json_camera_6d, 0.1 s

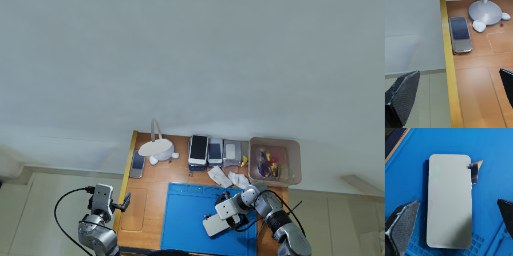R 102 292 972, -51 58 63, -43 -81 40, 82. L -247 209 951, 19 -43 88, 98 18 -12, 82. Camera 1044, -2 -44 -90
{"right": {"position": [0.102, 0.292, 0.972], "rotation": [-0.747, 0.072, -0.661, -0.432, -0.808, 0.400], "gripper": 0.082}, "left": {"position": [-0.247, 0.209, 0.951], "rotation": [0.110, -0.883, -0.457, 0.976, 0.184, -0.120], "gripper": 0.082}}

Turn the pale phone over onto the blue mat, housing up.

{"right": {"position": [0.104, 0.301, 0.977], "rotation": [-0.744, 0.070, -0.664, -0.439, -0.801, 0.408], "gripper": 0.082}, "left": {"position": [-0.247, 0.208, 0.951], "rotation": [0.110, -0.883, -0.457, 0.976, 0.184, -0.120], "gripper": 0.082}}
